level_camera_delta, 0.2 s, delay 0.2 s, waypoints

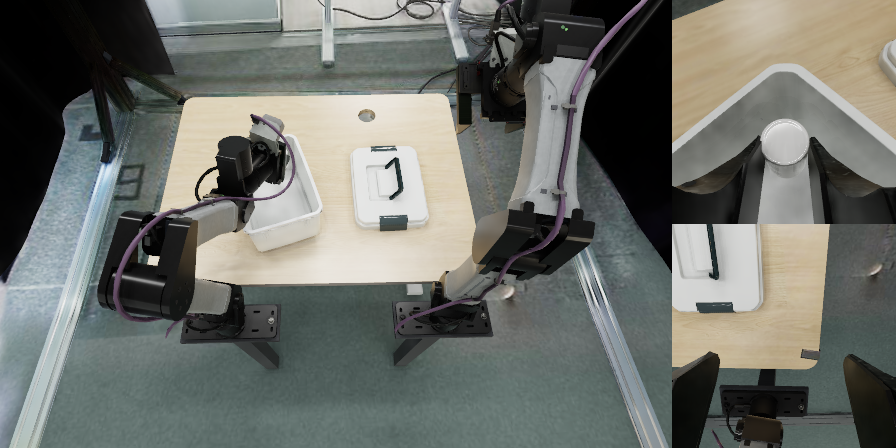R 272 531 486, -2 88 47, 100 1 2, 87. L -131 713 560, 38 29 88, 91 6 -41, 30. Camera 838, 0 88 47, 100 0 0

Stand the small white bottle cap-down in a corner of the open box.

R500500500500500500501 L508537525490502503489
